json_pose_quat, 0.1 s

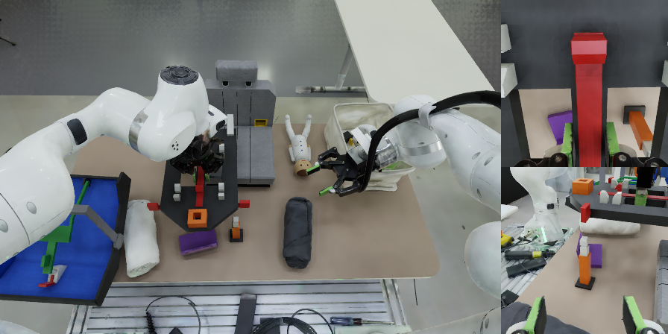R 411 -205 196, -33 92 -23, 94 34 0, 67. L 432 110 196, 0 0 -100, 2 -100 0, 27. Camera 0 2 897, 55 -3 -83, -2 -100 3
{"right": {"position": [0.411, -0.205, 0.196], "rotation": [0.508, -0.451, -0.641, -0.358], "gripper": 0.067}, "left": {"position": [0.432, 0.110, 0.196], "rotation": [0.001, -1.000, -0.011, 0.001], "gripper": 0.027}}

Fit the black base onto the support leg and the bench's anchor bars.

{"right": {"position": [0.412, -0.205, 0.196], "rotation": [0.508, -0.451, -0.640, -0.358]}, "left": {"position": [0.440, 0.079, 0.184], "rotation": [0.001, -1.000, 0.006, 0.001], "gripper": 0.000}}
